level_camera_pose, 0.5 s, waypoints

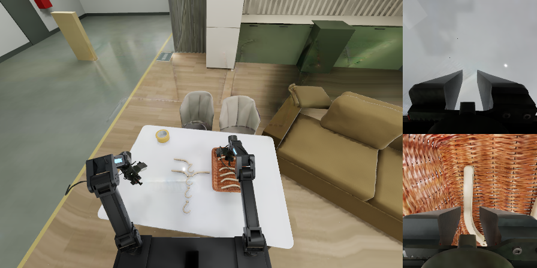R 186 1026 665, -9 96 26, -17 24 -95, 26. L -422 933 431, 0 100 -2, -78 1 63, 21. Camera 1052, -1 75 66, 100 1 0
R547756416491596526483524405026 L395733358500600498422501563021

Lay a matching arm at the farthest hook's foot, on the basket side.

R547757416492596525483523404000 L395733358499600498422501563022
